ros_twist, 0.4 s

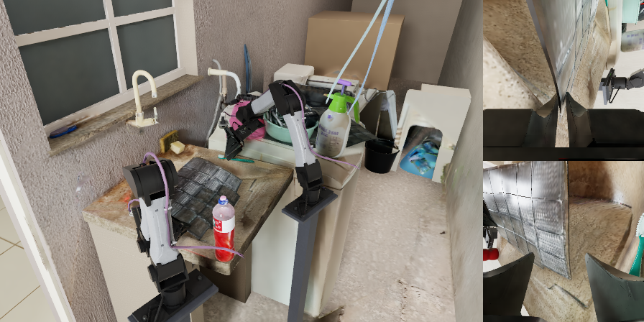R 400 -257 68, 27 82 -50, 47 -57 -68, 72. L 197 123 28, 43 -82 -37, -23 -50 84, 10. Camera -551 606 795, 61 -61 -51, -71 -71 0

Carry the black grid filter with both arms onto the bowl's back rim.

right_twist: {linear: {x: -0.017, y: 0.005, z: -0.027}, angular: {x: -0.03, y: 0.01, z: -0.09}}
right_gripper: {position: 0.072}
left_twist: {linear: {x: 0.000, y: -0.002, z: 0.004}, angular: {x: -0.01, y: -0.02, z: -0.01}}
left_gripper: {position: 0.004}
